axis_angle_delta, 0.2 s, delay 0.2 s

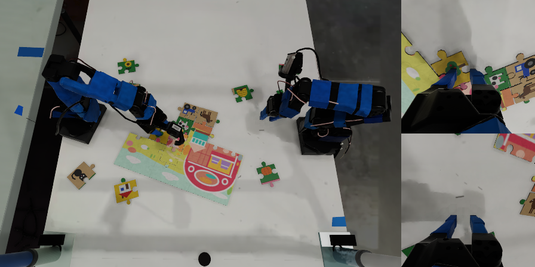R 28 -175 58, 5 20 -98, -3 98 20, 18. L -7 98 17, -1 -22 -98, 78 -62 13, 17. Camera -262 -18 636, 37 2 -93, 8 -100 1

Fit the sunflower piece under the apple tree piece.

right position: 0.0 0.0 0.0; gripper: 1.7
left position: 0.0 -0.8 1.4; rotation: 1.00 -0.06 0.00 1.0; gripper: 1.7
